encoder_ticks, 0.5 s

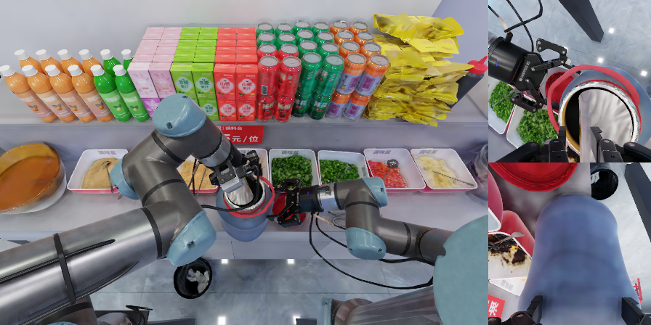R joints 76 -85 150 -150 -35 -96, 364 -78 201, 14 80 -58, -98 17 0, 88. L joints 36 -95 121 -139 -96 -75, 382 -1 335, 13 -37 -92, -32 87 -39, 31. Camera 73 2 882, 55 0 -83, 0 -100 0
2917,1077,3752,347,1644,958,88,2459,968,3428,472,951,1191,31

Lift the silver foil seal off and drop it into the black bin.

2919,1079,3751,341,1645,961,88,2458,969,3429,469,952,1191,27
